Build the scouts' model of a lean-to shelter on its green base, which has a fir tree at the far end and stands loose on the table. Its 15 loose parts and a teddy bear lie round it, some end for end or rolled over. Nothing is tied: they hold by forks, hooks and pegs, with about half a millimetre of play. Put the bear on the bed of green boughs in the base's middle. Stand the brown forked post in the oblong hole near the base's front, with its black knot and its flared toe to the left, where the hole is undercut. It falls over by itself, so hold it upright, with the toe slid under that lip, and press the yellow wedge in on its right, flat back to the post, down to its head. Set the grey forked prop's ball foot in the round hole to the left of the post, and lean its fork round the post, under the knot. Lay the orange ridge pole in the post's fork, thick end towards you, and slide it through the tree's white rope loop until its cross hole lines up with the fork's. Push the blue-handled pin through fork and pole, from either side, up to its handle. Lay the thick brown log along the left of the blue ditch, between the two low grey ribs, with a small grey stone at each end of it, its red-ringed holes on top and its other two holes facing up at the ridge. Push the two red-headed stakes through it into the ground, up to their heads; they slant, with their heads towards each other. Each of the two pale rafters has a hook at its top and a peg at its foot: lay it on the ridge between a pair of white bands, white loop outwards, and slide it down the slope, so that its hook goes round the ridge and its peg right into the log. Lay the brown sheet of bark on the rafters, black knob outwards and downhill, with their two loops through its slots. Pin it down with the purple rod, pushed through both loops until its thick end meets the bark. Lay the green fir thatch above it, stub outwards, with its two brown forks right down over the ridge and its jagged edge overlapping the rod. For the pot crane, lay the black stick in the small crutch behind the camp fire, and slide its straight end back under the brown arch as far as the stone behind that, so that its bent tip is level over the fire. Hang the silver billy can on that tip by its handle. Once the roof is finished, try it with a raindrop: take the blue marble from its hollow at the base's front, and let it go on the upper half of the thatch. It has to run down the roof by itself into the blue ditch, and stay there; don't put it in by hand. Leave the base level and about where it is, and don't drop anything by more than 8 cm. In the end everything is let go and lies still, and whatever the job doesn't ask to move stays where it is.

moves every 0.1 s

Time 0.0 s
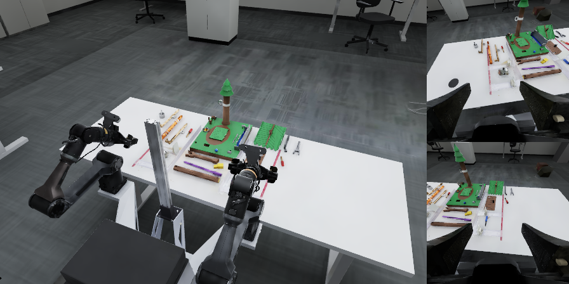C538 R538672431532555577594495465100 L409679484533561572588509453100

R494496507499495500500 L505500503498504504500
R489492514498490499500 L509501506497507507500
R478483532498479499491 L519504513493516515492
R470472547499470498491 L529504520491524519492
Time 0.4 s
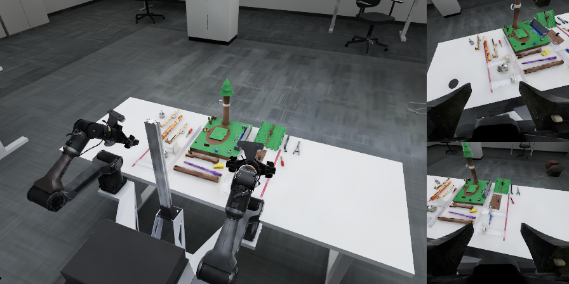C538 R534670437520559578598494479094 L411681486532570564581515443094

R467465561502466499487 L537509529489531520489
R467462569504466500491 L540514534489534519493
R474466576507471501487 L539526540487537516489
R481470580508476502491 L538535544487538514492
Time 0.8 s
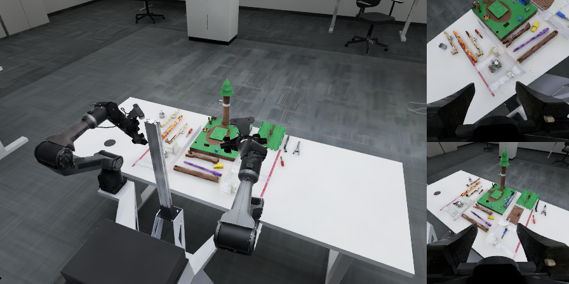C538 R523661459489559580598496517078 L422688496532587537548519414081

R491481582509483501487 L532549546487537510488
R499490582508489501491 L527559547487535507492
R505500572506494500491 L520560537489529503492
R507506562504497499495 L515556529492524501495
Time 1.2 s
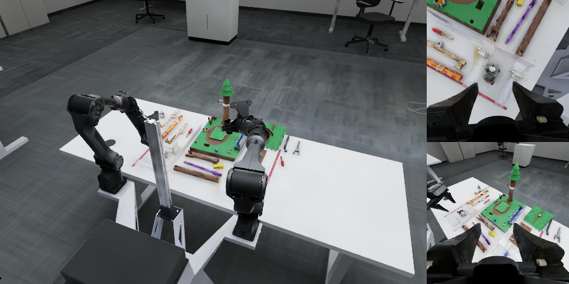C538 R522660484476555580595497530064 L429708509532594507510504401068

R507508545503499498495 L512542517496514500500
R507508533 L511531510499507499500
R504502519 L509519506
R503498511 L508513502
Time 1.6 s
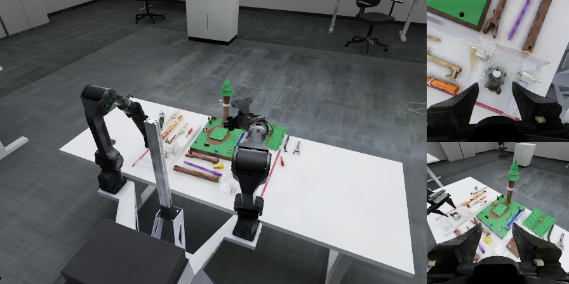C538 R524664493476555580595496531061 L432717513533594503502503400067

R502497506 L505508498
R501497505 L503505497
R501497504 L502503497
R502497504 L502503497
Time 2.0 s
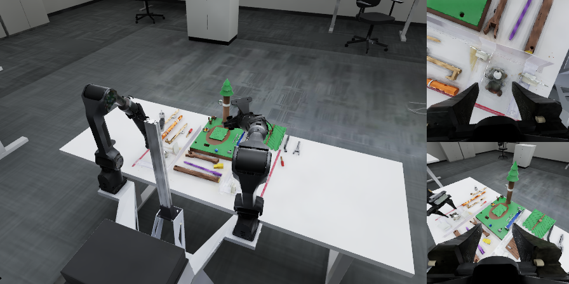C538 R524664494477554581595496531061 L432718514533594504501503400067

R502498503 L502503497
R501499502 L502503497
L501503497
L501502498
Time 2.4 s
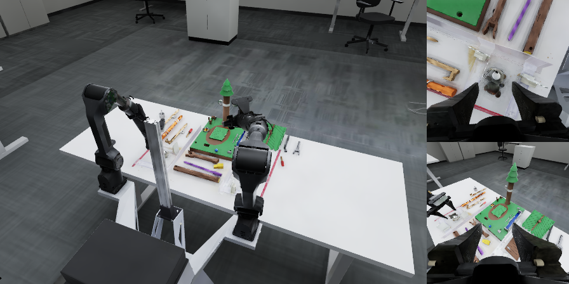C538 R524664495477554581595495531061 L433719513533594502502502400067

hold
hold
hold
hold
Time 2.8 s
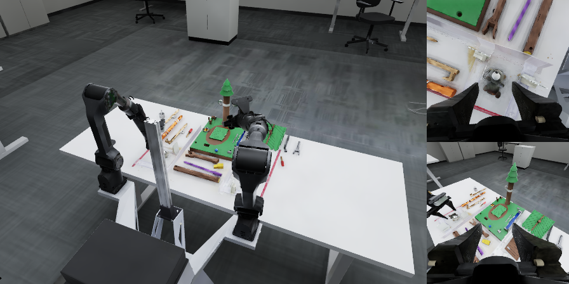C538 R524664495477554581595495531061 L433719513533594503502502400067

hold
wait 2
L503507500
L506513500499498500500
L507516500
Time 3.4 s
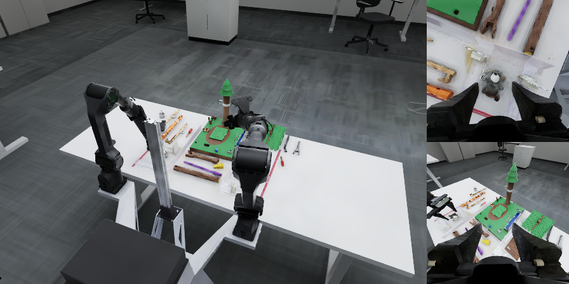C538 R524664495477554581595495531061 L434721512533594502503501400067

L506514501500497499500
L505512501
L505509501
L504508501
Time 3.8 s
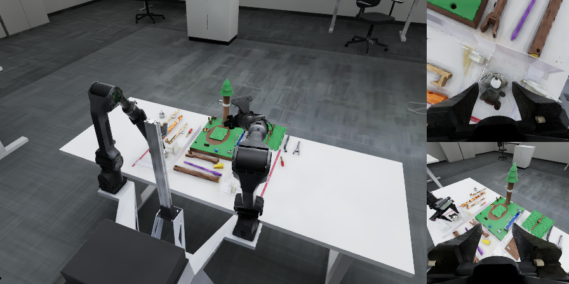C538 R524664495477554581595495531061 L435726512534594503505501400067

L504508501
L502506500
L502505500
L502505500
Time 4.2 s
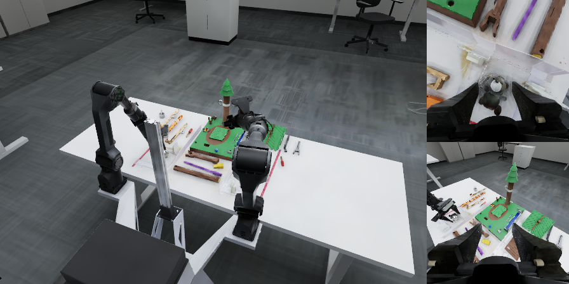C538 R524664495477554581595495531061 L436728512534594503505501400067

L502503500500500500488
L501502500500500500488
L500500500500500500494
hold
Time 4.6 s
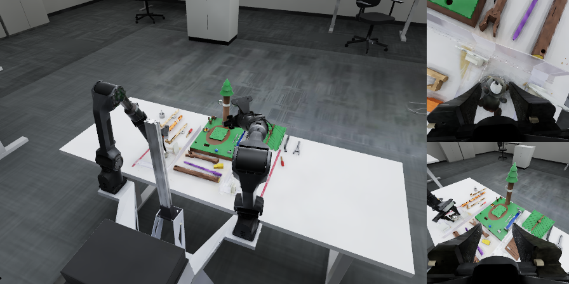C538 R524664495477554581595495531061 L437728512534594503505501400055

hold
hold
L500500500500500500460
L500500500500500500460
L500500500500500500460
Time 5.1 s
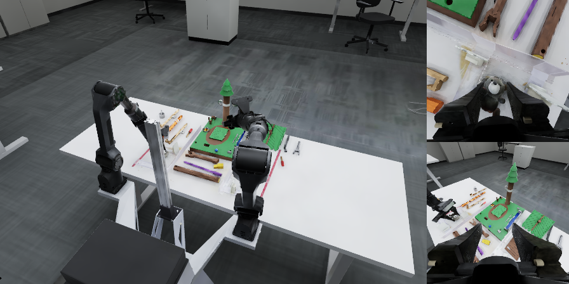C538 R524664495477554581595495531061 L437728512534594503505501400044

L500500500500500500460
L500500500500500500460
L500500500500500500460
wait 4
L500489500
L500477501
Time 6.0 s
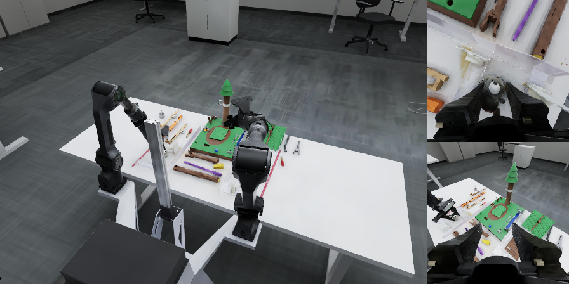C538 R524664495477554581595495531061 L437727512534594503505501400043

L499454497499498498490
L498435495499498497490
L493426489498495498490
L488424485497492500490
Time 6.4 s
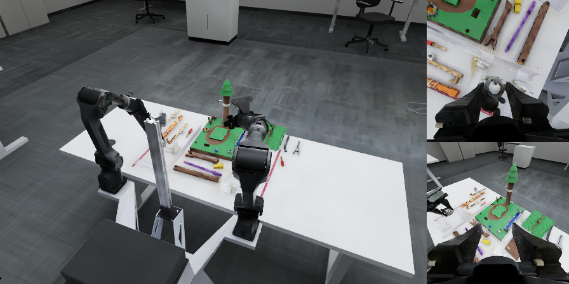C538 R524664495477554581595495531061 L436708510537593504508501400043

L491434492497488503490
L496443501497486506490
L514457521498482507490
L530467535499480506490
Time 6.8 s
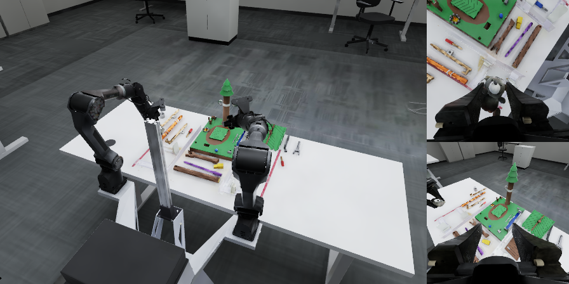C538 R524664495477554581595495531061 L438690512531595506524498403043

L549478545500478504490
L561484549500476503490
L569490548501477501490
L574494547503478499490
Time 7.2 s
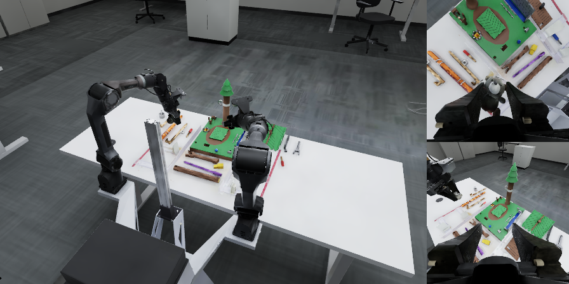C538 R524664495477554581595495531061 L459687526525596511546498411043

L575501544503480498490
L576506544504482497490
L574515543504484497490
L570522542504485498490
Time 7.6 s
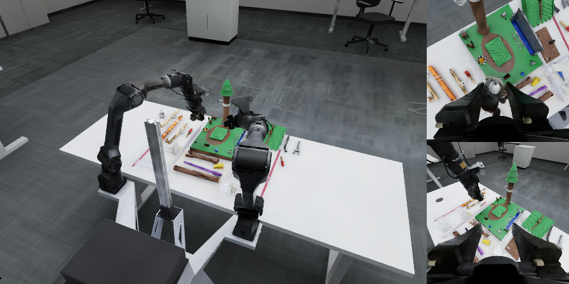C538 R524664495477554581595495531061 L485692540524595518562499421043

L565533539503486499490
L559540536503487499490
L545540529503488499490
L533537525503489499490
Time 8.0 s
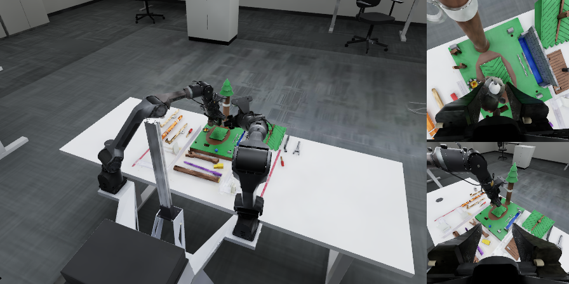C538 R524664495477554581595495531061 L504708550522595522572500430043

L519527516502492499490
L510520509502496499490
L505509503502498499490
L506502502504500498490
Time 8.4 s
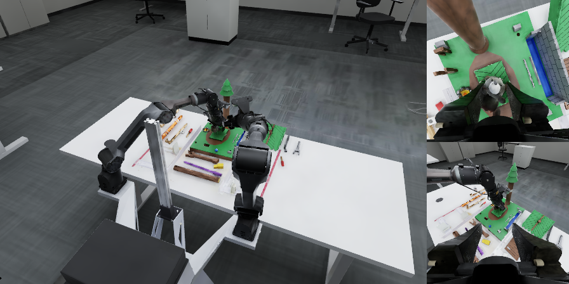C538 R524664495477554581595495531061 L507717551520595522575500434043

L505498503504500498490
L504495503503500498490
L503490505503500498490
L502490505503500498490
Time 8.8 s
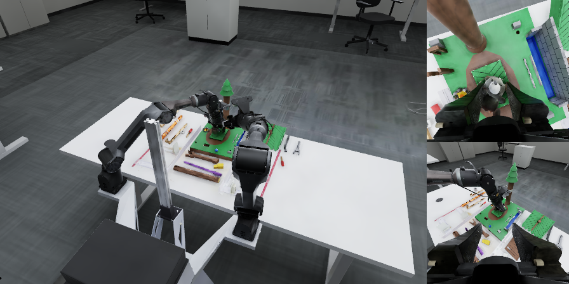C538 R524664495477554581595495531061 L507719551520595523575500433043

L502490505503500498490
L503490505503500499490
L502491504
L501492504
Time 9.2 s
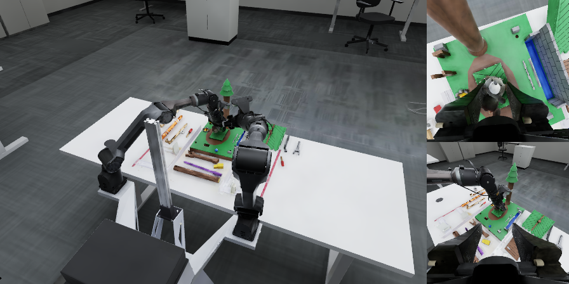C538 R524664495477554581595495531061 L508718552521595525574501433043

L500496501
L500497500
L500498500
hold
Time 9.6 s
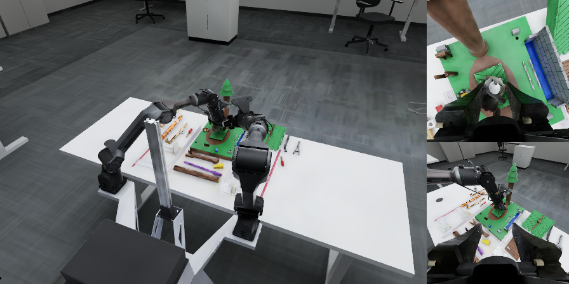C538 R524664495477554581595495531061 L508717552521594525575501433043

hold
hold
hold
hold
R493507505497496497500 L500505500
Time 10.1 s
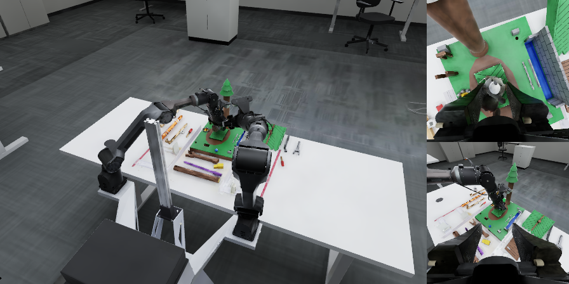C538 R524664495477554581595495531061 L508716552521594525575501433043

R487515510494491495500 L500508500500499499490
R474533519488482489492 L500512500
R464549524483474485492 L501514501
R456564522480467481489 L502509501
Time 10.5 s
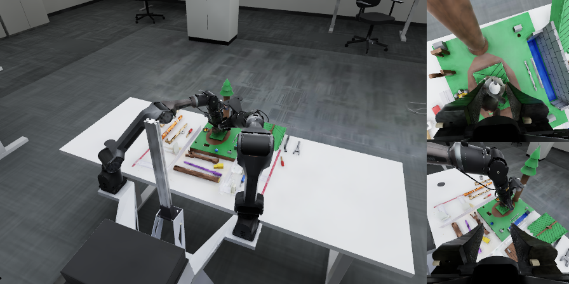C538 R516674503469567568586489550052 L508719552521594525575501434043

R454572518478464480493 L502505501
R455578510479464480491 L501505500501500500516
R458580504479464480493 L500505500501500500516
R466574498482468482492 L498496498500500500513
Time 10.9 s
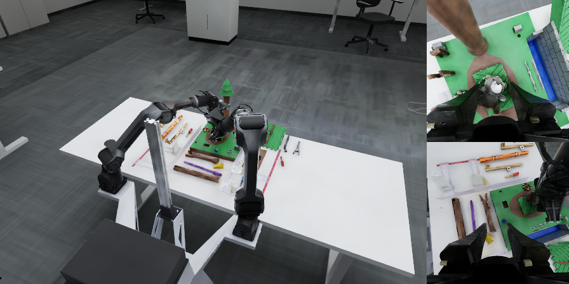C538 R501700508465587536558490581040 L508720552521594526575501434057

R473566495485472484500 L495485495
R483548495491482489500 L489466490499502498500
R490534498495490494500 L483452486498505497500
R494519499498496498500 L475442479497513492500
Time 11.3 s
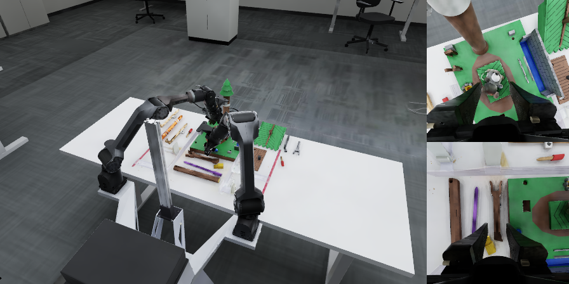C538 R494717507470593518539495592037 L505708549524594525573499432057

R496511500 L469437474496519486500
R498504501 L463436472499521481500
L463436471503521478500
L460439468508517477500
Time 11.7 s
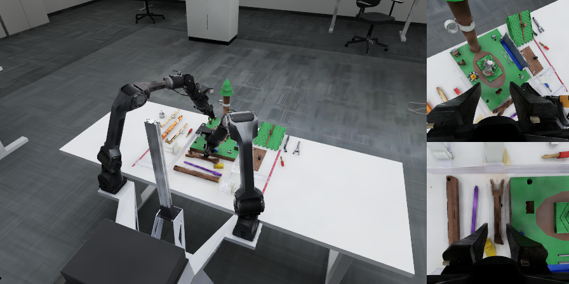C538 R493719507470594518538495592037 L492687539546587516555486417057

L458442466512515476500
L453449466516510476500
L450455467520506477500
L453467472520501481500
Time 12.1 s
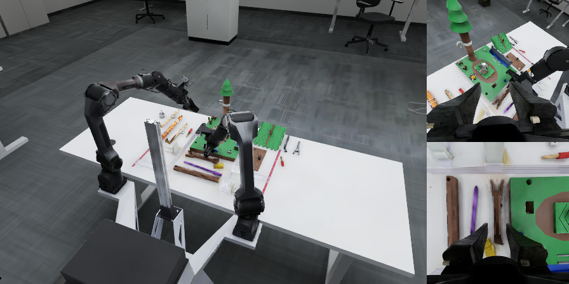C538 R493719507470594518538495592037 L476670527569569522540489409057

L456477477520498484500
L466487484515496489500
L474493490512496492500
L486497496506497495500
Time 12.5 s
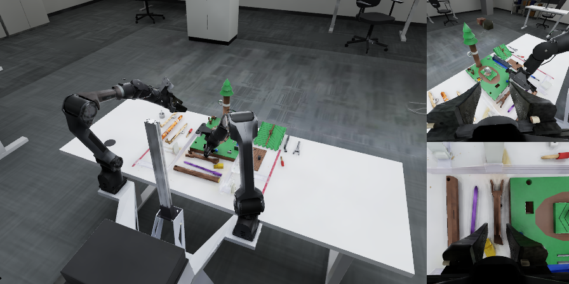C538 R493719507470594518538495592037 L465665521576556534541500409057

L493499500503498497500
L497500502
L498500503
L499501503
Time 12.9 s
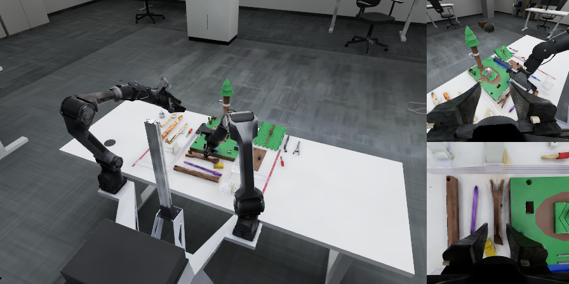C538 R493719507470594518538495592037 L464665521576554535541501409057

L499501502
L499501502
hold
hold
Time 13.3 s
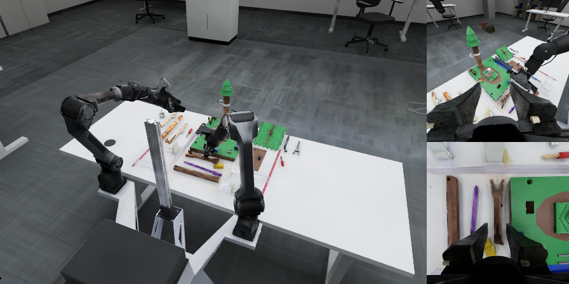C538 R493719507470594518538495592037 L464665521576553536542501409057

hold
hold
R497508501
R495515503
R495519503
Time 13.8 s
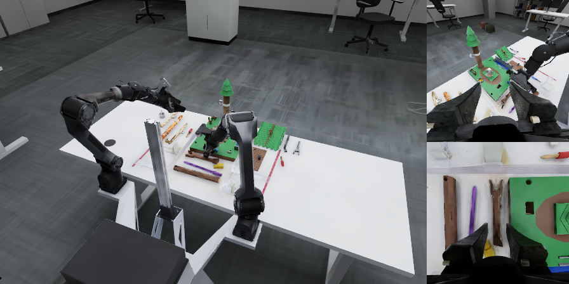C538 R493721508470593519539494592037 L464665521576553536542501409057

R496519502
R497516501
R497513501
R498512501
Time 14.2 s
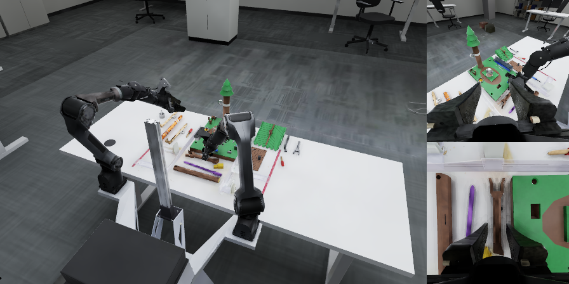C538 R491725508470593519538494592037 L464665521576553536542501409057

R498512501
R499510501
R499510501
R498509501
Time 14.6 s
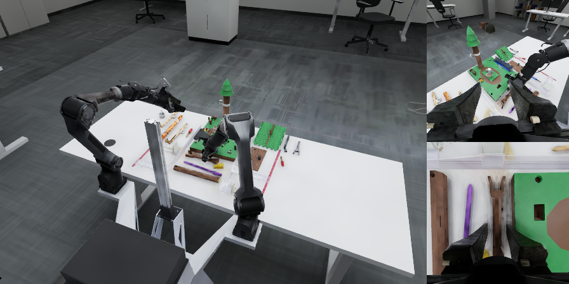C538 R490728508470593519538494592037 L464665521576553536542501409057

R499507501499500499489
R499505500499500499489
R500503501499500500494
R501502501
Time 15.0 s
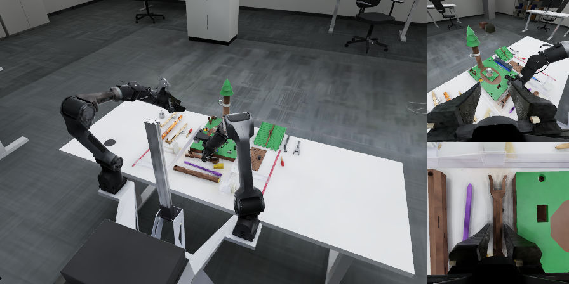C538 R490729508470594518538495592026 L464665521576553536542501409057

R501502501
R501502502
R501501501500500500474
R501500501500500500474
R501500501500500500484
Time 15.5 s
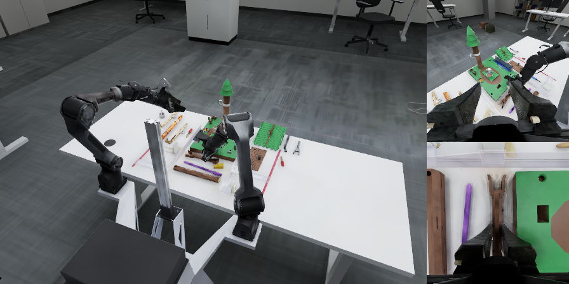C538 R490729508470594518538495592017 L464665521576553536542501409057

R501500500500500500484
R501500501500500500484
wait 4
R502489499 L505505494495502501500
R504477499500501499490 L511509489490504502500
R516467493500504499490 L517518479479507505490
R527461488501506498490 L522523469472510508490
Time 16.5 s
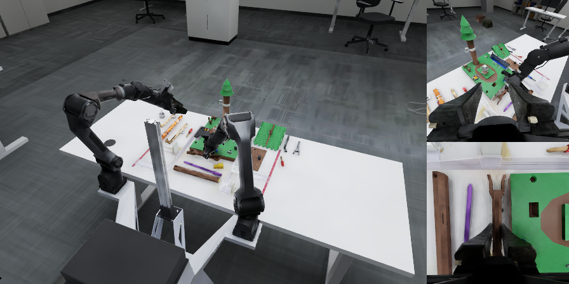C538 R493723508472594520540493591017 L467669519576560527540489409051

R547463475502511498490 L519524466470509510488
R561469463501515497490 L514523468472507512493
R568476452503517493490 L508517475479505510493
R568481449505517490490 L504513481484504509500
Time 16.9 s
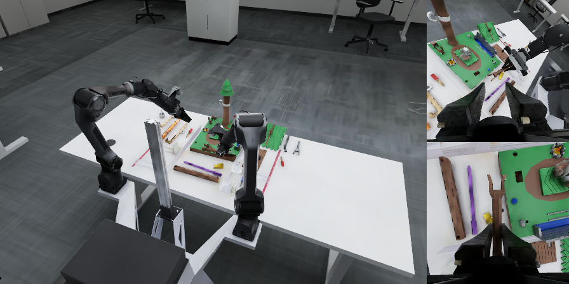C538 R513712496480595526554489584017 L471676510569572503538467414039

R558486458512510483490 L502507488491503505500
R550488470518504477490 L501502493496503503500
R533485487524495474490 L501499495
R521480500528489473490 L501498497
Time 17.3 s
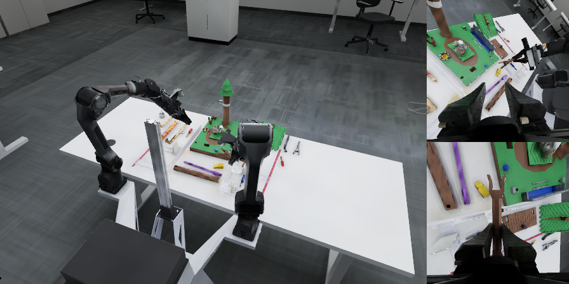C538 R529708486504590543550461577017 L471677508567574498538463415038

R503475509529484478490 L501498497
R488473512528481483490 L500498497
R473470513527478489490 L500499497
R463468513527475492490 L500499498
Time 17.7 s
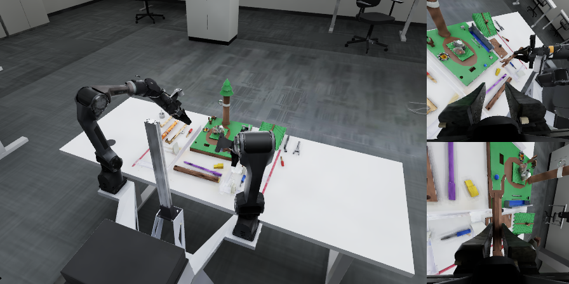C538 R526700489508572569523432569017 L471677507567574497536463414038

R448464511529470495490
R436460508529465498490
R426459507527461503490
R421459505524459506490
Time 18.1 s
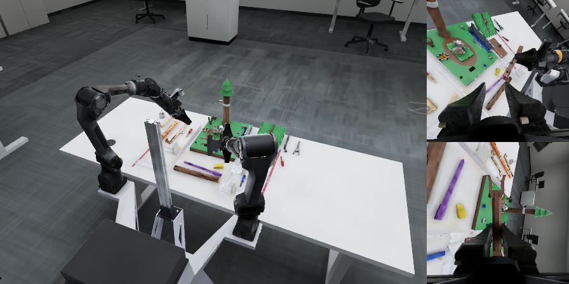C538 R507688493481549585498413549017 L471677507567574496536463414038

R430466513518462508490
R442471523514466508490
R462481536509472508490
R478490545506477508490
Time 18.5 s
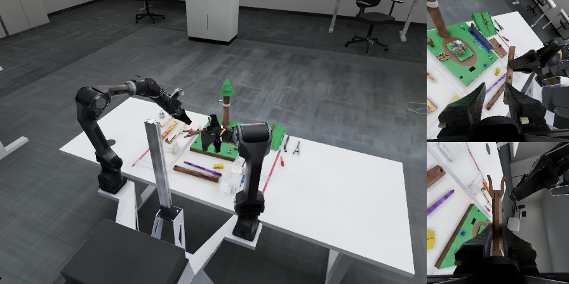C538 R491681503448534578489406533017 L471677507567574496536463414038

R489498539503483507490
R495502529501486506490
R496501514500491504490
R496499504499495503490
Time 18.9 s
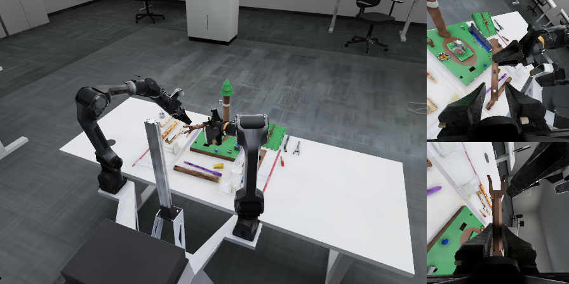C538 R490682513437531571489405530017 L471677507567574496536463414038

R496497499500498503490
R496497498500499503490
R497497498
R497497499
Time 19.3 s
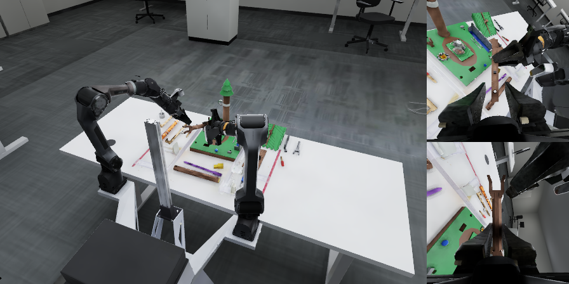C538 R490682513436530571489405530017 L471677507567574496536463414038

R497498499
R498499500
R499499500
hold
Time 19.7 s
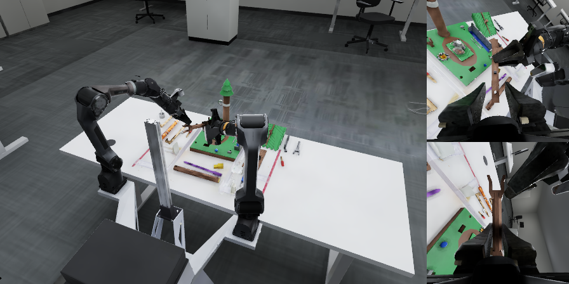C538 R489681513435529571490405530017 L471677507567574496536463414038

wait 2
L507506500
L512510500501500499500
L514513501
L513514503
